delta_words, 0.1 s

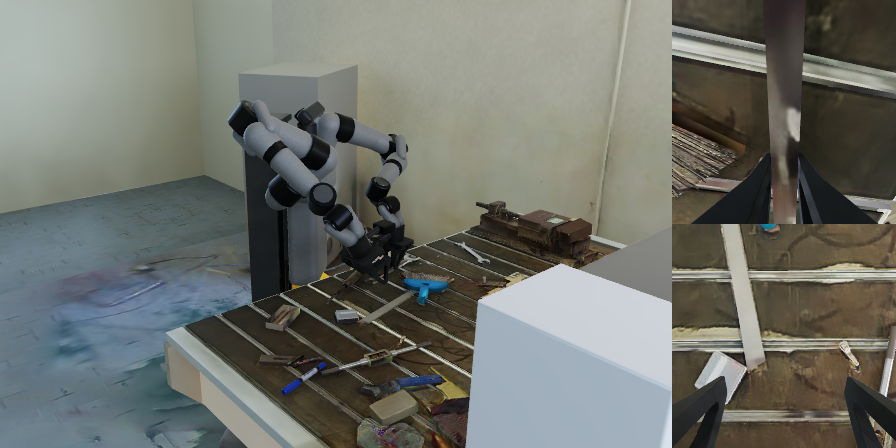R 95 667 1452, 38 87 32, 63 1 -78, 74. L 178 797 1806, -2 100 0, -77 -1 63, 16. Base. Camera 822, 0 34 94, 100 0 0

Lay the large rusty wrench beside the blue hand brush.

R right 0 tipaway 0 open 1 L left 3 down 5 tipaway 0 close 16 B500500500
